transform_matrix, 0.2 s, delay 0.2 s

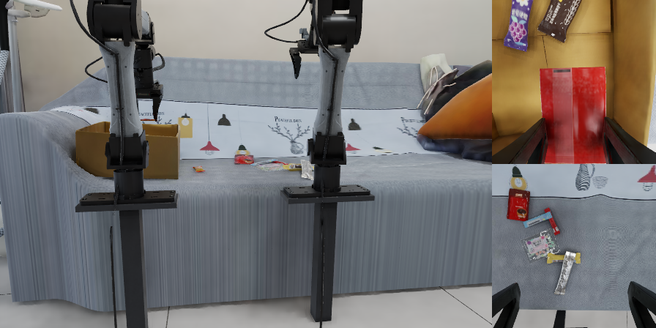R 272 -275 306, 46 -1 -89, 1 -100 2, 98. L 282 224 177, 26 0 -96, -6 -100 -1, 50. Camera -790 80 226, 97 -14 -18, -14 -99 0
right matrix: 0.885 0.014 0.465 0.272 0.024 -1.000 -0.015 -0.275 0.464 0.024 -0.885 0.306; gripper: 0.098
left matrix: 0.963 -0.056 0.264 0.282 -0.057 -0.998 -0.005 0.224 0.264 -0.010 -0.965 0.177; gripper: 0.050

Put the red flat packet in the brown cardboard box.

left matrix: 0.942 -0.099 0.320 0.297 -0.093 -0.995 -0.034 0.267 0.322 0.003 -0.947 0.158; gripper: 0.046
